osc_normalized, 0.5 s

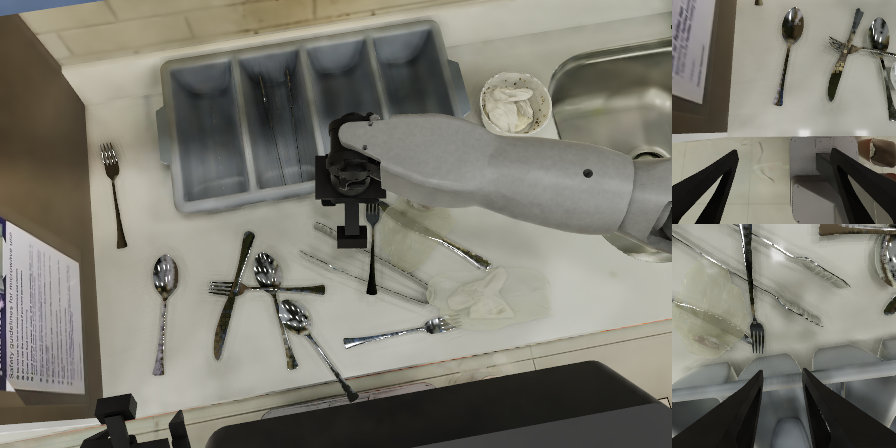R 484 -38 115, 5 -1 -100, 15 99 0, 39. L 186 303 110, 57 -1 -82, 1 -100 1, 89. Camera 177 33 991, 29 -5 -96, -16 -99 0

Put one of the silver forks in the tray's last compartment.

[-0.323, -0.170, -0.119, -0.013, 0.058, -0.063, 0.11, 0.000, 0.000, 0.000, 0.000, 0.000, 0.000, -0.99]
